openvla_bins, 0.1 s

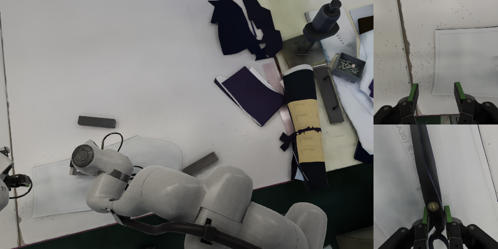R -295 180 1223, 1 27 96, 5 -96 27, 27. L -607 220 1122, 0 28 96, 98 -21 6, 62. Camera 1267, 0 -28 -96

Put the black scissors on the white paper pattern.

128 129 130 128 128 128 0 128 128 128 128 128 128 172
